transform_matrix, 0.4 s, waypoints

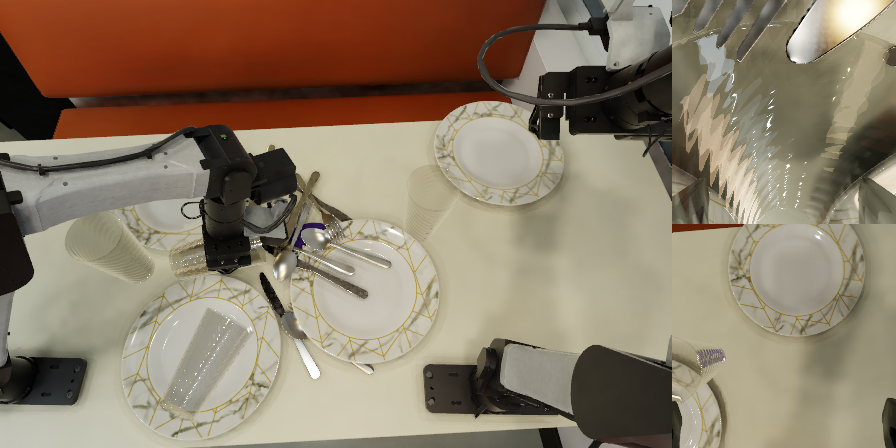R 275 -418 308, 45 0 -89, 0 -100 0, 98. L 216 65 42, -8 26 -96, -96 -27 0, 74. Camera -47 -145 688, 44 2 -90, 2 -100 -2
right matrix: 0.894 -0.005 0.448 0.275 -0.003 -1.000 -0.005 -0.418 0.448 0.003 -0.894 0.308; gripper: 0.098
left matrix: 0.261 -0.962 -0.077 0.216 -0.927 -0.272 0.258 0.065 -0.269 0.004 -0.963 0.042; gripper: 0.074

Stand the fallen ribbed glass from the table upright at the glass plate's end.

right matrix: 0.894 -0.005 0.449 0.275 -0.003 -1.000 -0.005 -0.418 0.449 0.003 -0.894 0.308
left matrix: 0.254 -0.965 -0.069 0.212 -0.935 -0.263 0.239 0.080 -0.249 0.004 -0.968 0.118; gripper: 0.055
